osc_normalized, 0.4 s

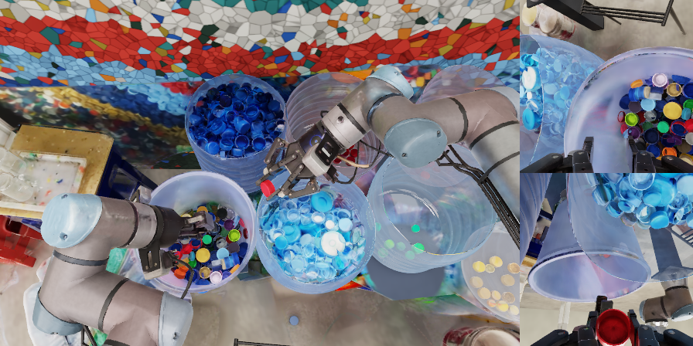R 524 -28 352, -27 80 -54, -95 -32 1, 34. L 486 119 287, 4 -50 -86, 1 87 -50, 38. Camera 299 41 1005, 37 -9 -92, -23 -97 0

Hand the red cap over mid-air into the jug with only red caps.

[0.056, -0.103, 0.004, -0.180, -0.061, 0.007, 1.00, 0.000, 0.048, -0.106, 0.213, 0.006, -0.233, 0.13]
